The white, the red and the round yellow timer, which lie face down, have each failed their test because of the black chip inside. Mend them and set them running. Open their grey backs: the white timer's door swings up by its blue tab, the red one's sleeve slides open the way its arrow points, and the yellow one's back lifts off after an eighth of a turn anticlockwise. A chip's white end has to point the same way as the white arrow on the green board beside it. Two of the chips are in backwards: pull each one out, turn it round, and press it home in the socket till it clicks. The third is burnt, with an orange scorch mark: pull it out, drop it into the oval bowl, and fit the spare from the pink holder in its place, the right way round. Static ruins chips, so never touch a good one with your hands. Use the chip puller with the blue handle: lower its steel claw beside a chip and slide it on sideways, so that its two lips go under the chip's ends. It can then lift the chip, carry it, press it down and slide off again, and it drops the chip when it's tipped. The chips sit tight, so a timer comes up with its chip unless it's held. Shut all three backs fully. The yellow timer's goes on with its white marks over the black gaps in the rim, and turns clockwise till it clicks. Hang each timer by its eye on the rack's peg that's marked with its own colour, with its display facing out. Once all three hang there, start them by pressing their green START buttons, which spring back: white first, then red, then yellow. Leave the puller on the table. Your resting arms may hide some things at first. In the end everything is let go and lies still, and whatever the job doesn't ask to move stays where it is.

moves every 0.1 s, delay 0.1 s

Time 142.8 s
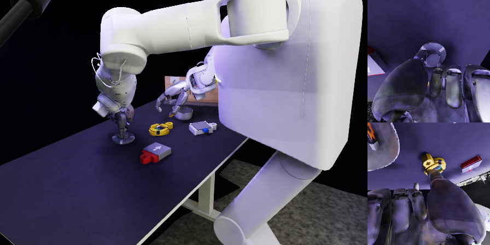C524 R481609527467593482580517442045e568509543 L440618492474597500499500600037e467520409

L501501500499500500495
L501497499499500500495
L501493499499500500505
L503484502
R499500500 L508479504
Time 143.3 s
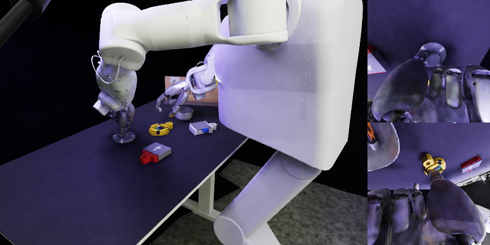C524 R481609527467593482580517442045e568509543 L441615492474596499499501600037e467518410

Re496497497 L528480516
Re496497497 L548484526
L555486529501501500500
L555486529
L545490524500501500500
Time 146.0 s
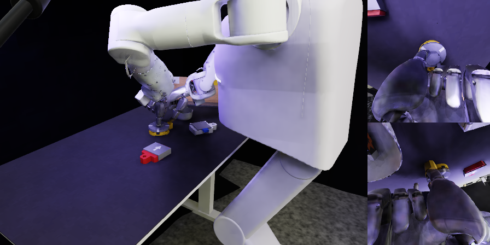C524 R480615528466592482580519443045e565513541 L473613509474597501500499600037e470519419

R502503499
R502503499
R502503499
R502502499
R502502499
R502503499
R502503499
R502503499
R502503499
R502502499
R502502499
R502503499
R502503499 L500500500500503500500
R502503499 L500500500500505500500
R502503499 L500500500500510500500
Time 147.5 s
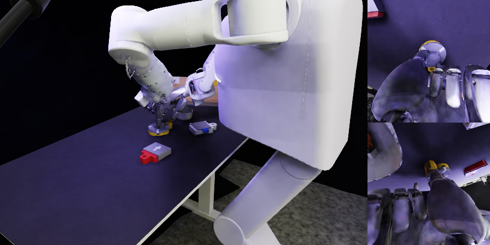C524 R480615528465592482580519443045e565514541 L473614509474597502502499600037e470519420

R502502499 L500500501500516500500
R503502499 L500500501500518500500
R503503499 L500500501500518500500
R502503499 L500500501500518500500
R502503499 L500500501500518500500
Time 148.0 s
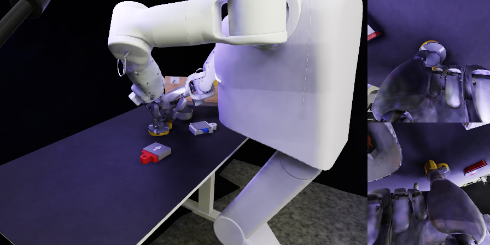C524 R480615528465592482580519443045e565514541 L473614509476597509532499595037e470517422

R502503499 L500499501500518500500e504490514
R502502499 L500500501500518500500e505490517
R502502499 L500500501500518500500
R502503499 L500500501500518500500
R502503499 L500500501500516500500
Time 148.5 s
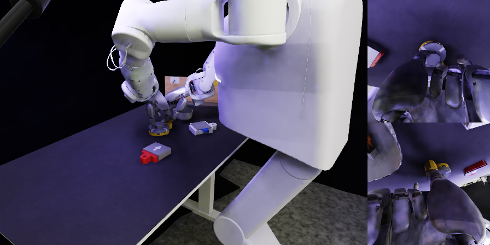C524 R480615528465592482580519443045e565514541 L473614510481597517562498578037e472515428

R502503499 L500500501500514501500e508494518
R502503499 L500500501500510500500e508491518
R502503500 L502500500500507500500
R502502500 L503500499500503500500
R502502500 L502500499
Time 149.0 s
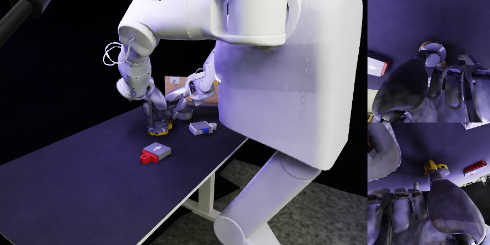C524 R480615527465592482580519443045e565514541 L472614510484596521575499566037e475514433

R502503500 L502501499
R502503501 L502501499
R502503501 L502501500
R502503500 L502501500
R503502500 L502500499
R503502501 L502500499
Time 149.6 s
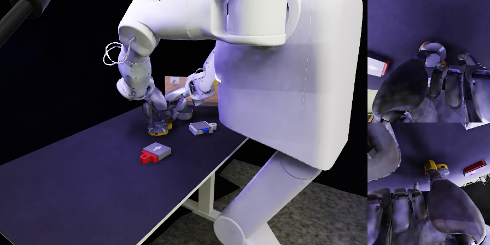C524 R480615527465592482580519443045e565514541 L472614510484596521576499565037e475514434

R502503501
R502503501
R502502501
R502502501
R502503501
R502499501
R502495501
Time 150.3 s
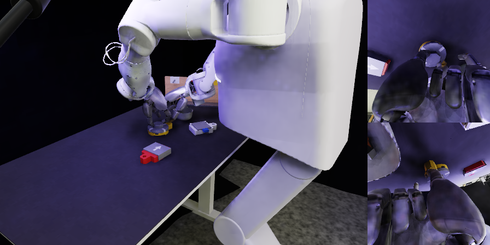C524 R480615527466592482580519443046e565513541 L472614510484597521576499565037e475513434

R502484503 L501496500
R502475504 L500493500e502489505
R511473520496502495500 L498484501e501482503
R520474535493504490500 L499476502
R527467540487505488505 L498472501
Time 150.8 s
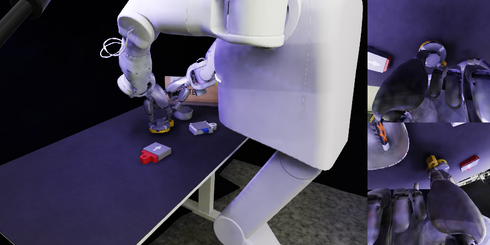C524 R484605533471593479580511441046e572504545 L473609510485597520576498564037e475508434

R533461539482505488505 L499471501
R533451528478504492505 L506476502500497497500
R532445516474503496500 L512481504499493494500
R529439505473501500500 L523490506497482484500e500494499
R526436499473500504500 L531496507496472475500e498503496
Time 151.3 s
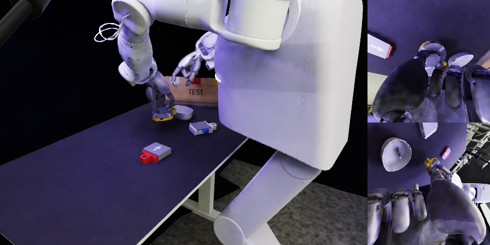C524 R502576546482578440576472441051e597493551 L480597512495598517566490575037e473501431

R524436494474498507500 L537499506493470472500
R524437492475497508500 L539498506491471471500
R521443492479497508500 L540496505489473470500
R518449492482497508500 L539495503488474469500
R512466495488498505500 L539492502487477468500
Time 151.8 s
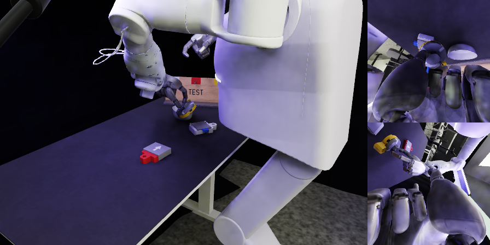C524 R513547542478546414583462458051e615491551 L500596514538592509515484598037e472507427

R507480497493498503500 L538490501485480466500
R504491498496499502500e508508500 L537486501485481465500
R501498500e506509501 L536483500485482465500
L532479501485486464500
L530476501485489463500
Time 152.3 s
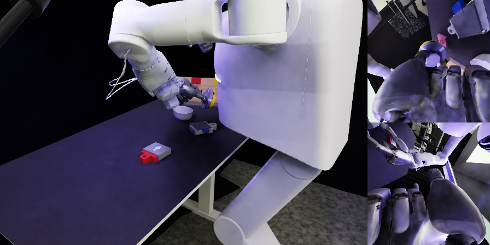C524 R515539541478536409585462464051e620494551 L521588515584553511478516596037e470518422

L526473501486490462500
L522471502487490461500e503528485
L515467502489492460500e505529486
L509466502491494460500
L501464502493495459500
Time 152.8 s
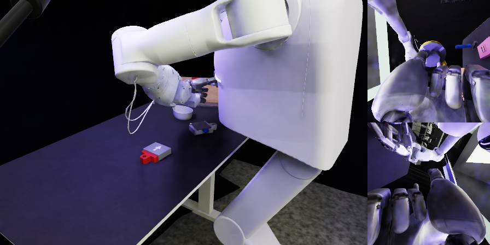C524 R515539541478536409585462464051e620494551 L533571516596486522488553584036e472531416

L495464501494495458500
Re503506500 L485466501496495458500
Re503506500 L479468500498495459500
L469472498500495459500
L463475496502495458500
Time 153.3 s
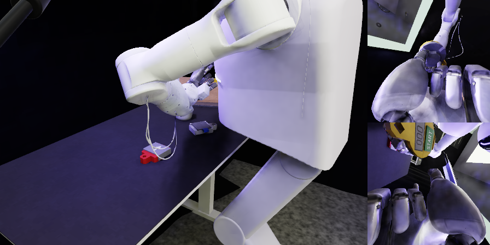C524 R515539541478536409585462464051e621495551 L525553517556424533526554580036e476542411

L462481495502495463500e512521487
L465486494503495469500e511518487
L474492495502496479500
L485494497502498487500
L493497498501499494500
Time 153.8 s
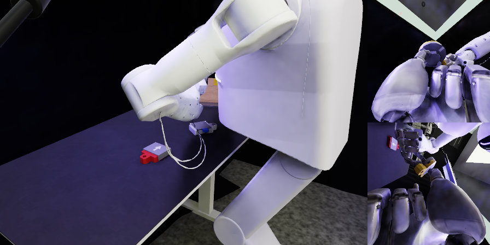C524 R515539541478536409585462464051e621495551 L508545515504406533543531585036e481550406

hold
hold
hold
R500501497
R498503494501499500500
R496505489
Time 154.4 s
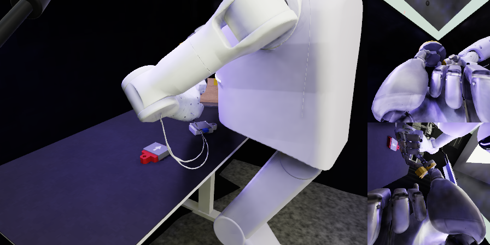C524 R515540540478536409585462464051e621495551 L507544515501405532544529585036e481550406

R495507483500499501500
R495507483
R495506484
R497504489
R498502494
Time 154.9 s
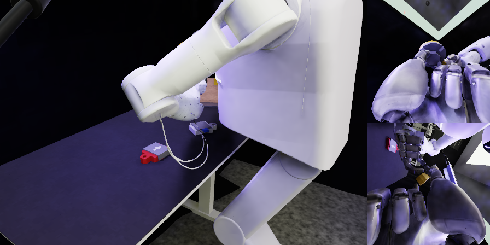C524 R513543532479537409586463465051e620496551 L507544515501405532544529585036e481550406

R498500497500500500489
R498499498500500500489
R498498499500500500482
R498498500500500500488
R498498500500500500483
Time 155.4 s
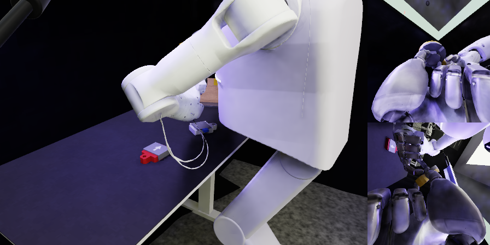C524 R512543531479537409586462465029e619495551 L507544515501405532544529585036e481550406

R498498499500500500488
R499498499500500500492
R499499499500500500492
R499499500500500500492
hold
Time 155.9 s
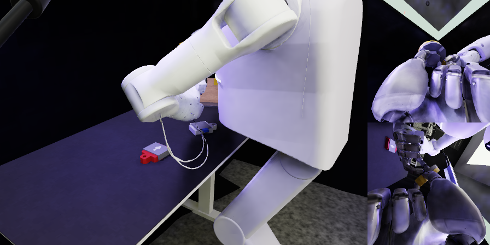C524 R512543531479537409586462465026e619495551 L507544515501405532544529585036e481550406

Re502505500
Re502505500
hold
hold
hold
hold
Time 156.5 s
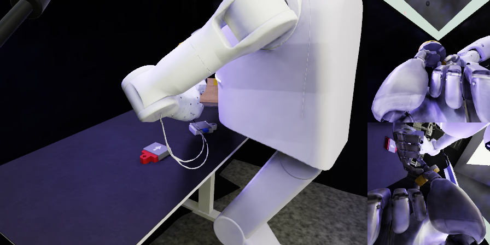C524 R512543531479537409586462465026e619496551 L507544515501405532544529585036e481550406

hold
hold
hold
L501500500500501500514
L501500499500501500506
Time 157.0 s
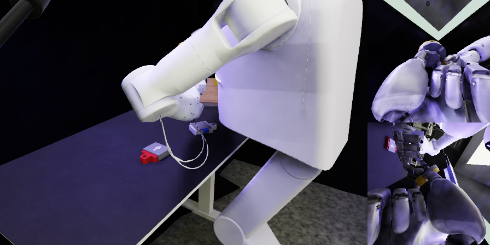C524 R511542531479537409586462465026e619496551 L507544515501405532544529585037e481550406

L501499498500500500510
L500499498500499500508
L501500499500500500515
L501499499500500500512
L501504497500500500507e505506495
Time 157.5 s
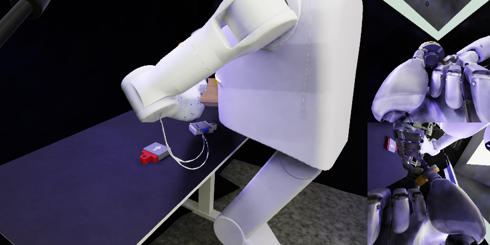C524 R511542531479537409586462465026e619496551 L508544514501405532544529585054e481551405

L500509496e506509495
L501519493
L502525490
L503526489
L502523490
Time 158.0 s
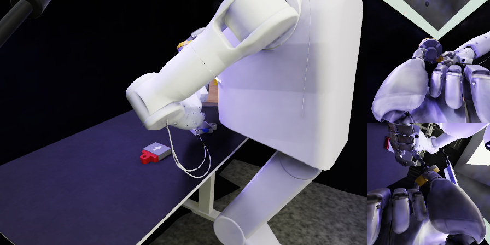C524 R511542531479537409586462465026e619496551 L509554510501405532544530585058e484555403

L501516494
L501510496e509509495
L501504498e507508495
hold
hold
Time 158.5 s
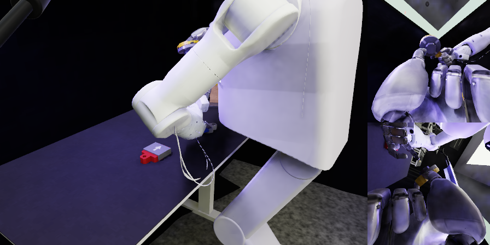C524 R511542531479537409586462465026e619496551 L510559508501405532544529585058e487558401

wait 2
R501499503 L497504496499500506500
R502497507 L494508492498501512500
R507507515510496499490 L487518484496501525508
R513519521521492497490 L483525478495501536508
R517530523531488494490 L479529475494500541510
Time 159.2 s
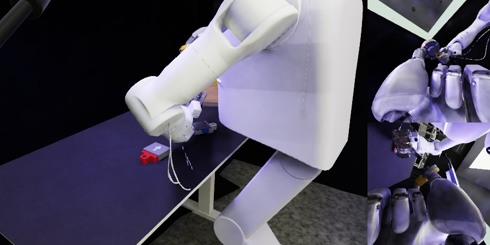C524 R514545536484547413586464464026e619496551 L507564503528411535535544583063e483554397

R519537525538485493490 L479530473494500543507
R520539525539485493490 L478529473494501543509
R520539524539485493490 L478529473493501543507
R519539524540485493490 L479528473494500542510
R519539524540485493490 L479528473494501542507
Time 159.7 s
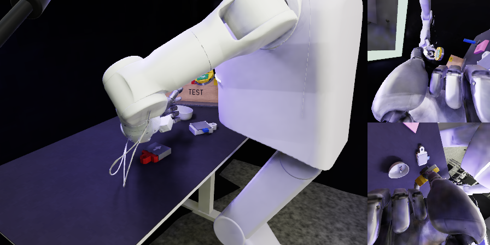C524 R527569551514596474593478469026e617491551 L496582488586471542485564575078e475539382

R519540524539485493490 L479528473494501542509
R520540524539485493490 L479529473494501543507
R520540524539484493490 L480529473493501543509
R520540523539484493490 L480528473494501542506
R514526522525490495490e485509504 L480528473494501542505
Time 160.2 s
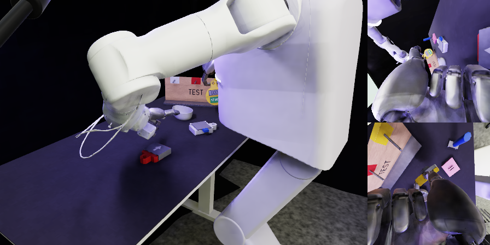C524 R537589564524586545597483481026e613490551 L487597475583541539445545570090e474528371

R509513522511496497490e497507502 L480528473494500543500
R505504518504499499490 L482524476495500538500
R502501511 L485522479495501532500
R500500505 L491515485496501522500
L495509491498500513500
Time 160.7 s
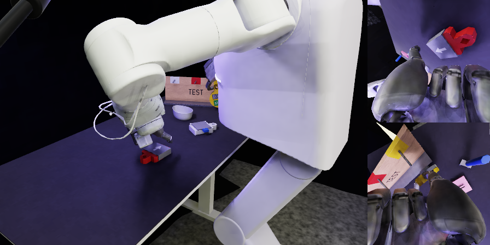C524 R540594572524577560597482484026e610492552 L478610463536588531428505569092e477523362

L497504496499500506500
hold
hold
hold
R502499503501500501490 L500503499
R504499505502501502490 L500505499
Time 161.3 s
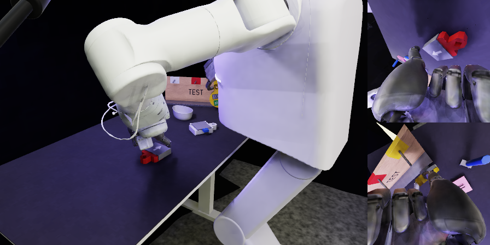C524 R541594573523576560597483485026e610492552 L477612461529591530428500569093e477523362

R503500503 L500510499
L501513500
L501513500
L501512500
L501507500
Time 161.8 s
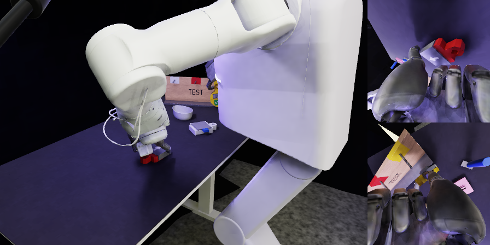C524 R541594574523576561597484484026e612492552 L477618461529591530427500569093e477525364

L501502501
hold
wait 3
R501500505501500499490 L500503500
R503500510 L501507501
R503500513 L501509501501500499500
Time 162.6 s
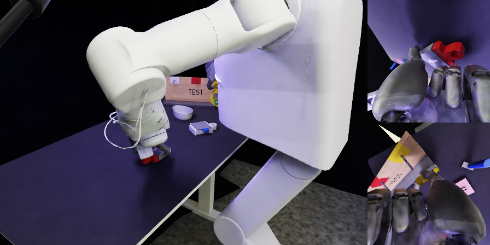C524 R542594575523575561597484483026e612492552 L477620461529591530428500569093e477527365

R502499515 L501509501
R503500515 L501504501500500499489
R503500515 L501499501500500500489
R502500515e495494499 L500498501500500500482
R502500515e494493499 L500498501500500500488
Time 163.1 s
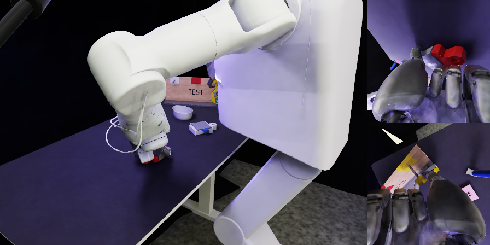C524 R544594583523575561597483483026e613492551 L478622462530590531428500569079e476528366

R501499509 L500498501499500500483
R500499502 L499497501499500500487
L499498501500500500487
L500499500500500500487
L500500500
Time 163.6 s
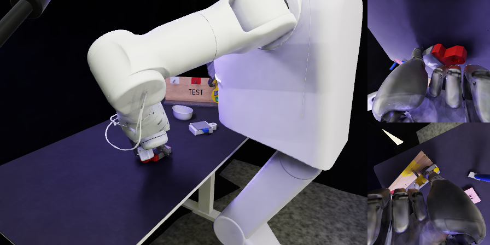C524 R544594586523575562597484483026e611490551 L477621462530591530428501569073e476528366

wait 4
R500502501 L500497500
R501504503500499501490 L500494500
R501503503500499501514 L499487500
R501500502 L499482500
R501499501500500500507 L498479500
Re495494499 L499478500
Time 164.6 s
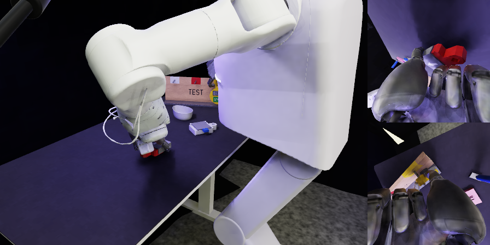C524 R544594587522576562598485484034e611490551 L478615462530590530428501569073e477525364

R501500500500500500510e494494499 L499480500
R500499501500500500510 L499483499
R500498496500500500505 L499489499
R499497491 L498494500
R497494483 L499497500
